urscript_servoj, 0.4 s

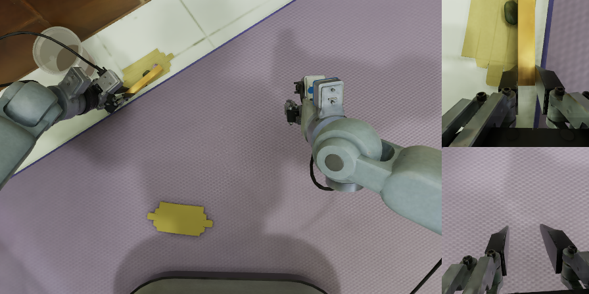R joints -13 45 -62 96 103 -16 49, 476 -157 131, 44 5 -90, 12 -99 0, 35. L joints 24 -49 46 -49 -37 12 30, 527 281 18, 31 -36 -88, -77 -64 0, 16. Camera 321 -1 860, 6 3 -100, 0 -100 -3
servoj([-0.2239, 0.7926, -1.0857, 1.6833, 1.7988, -0.2839, 0.8565]) # right
rq_move(166) # right
servoj([0.4124, -0.8488, 0.7947, -0.8588, -0.6499, 0.2011, 0.5302]) # left
rq_move(214) # left

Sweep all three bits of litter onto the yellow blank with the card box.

rq_move(163) # right
servoj([0.4596, -0.7921, 0.7900, -1.0220, -0.6710, 0.2631, 0.4399]) # left
rq_move(222) # left
